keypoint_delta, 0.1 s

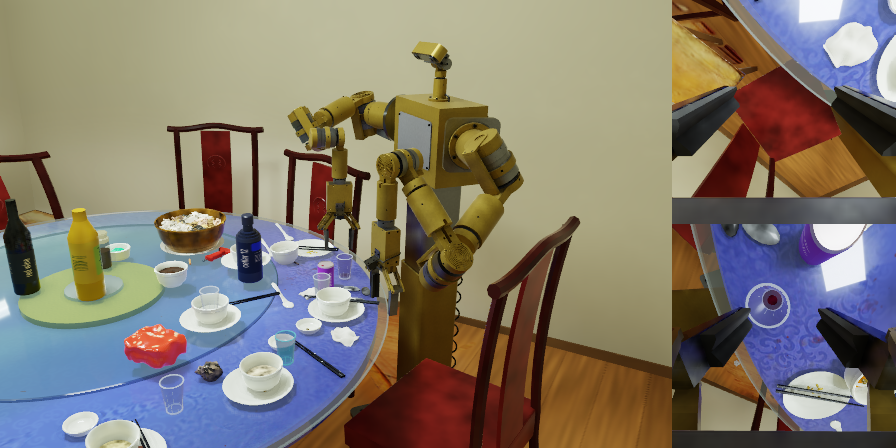R 9 765 1865, -1 100 0, -100 -1 -9, 68. L 122 732 1376, 0 100 -1, -36 1 93, 91. Camera 877, 0 34 94, 100 0 0

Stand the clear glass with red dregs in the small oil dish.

R521499492507499503498500501 L500500500
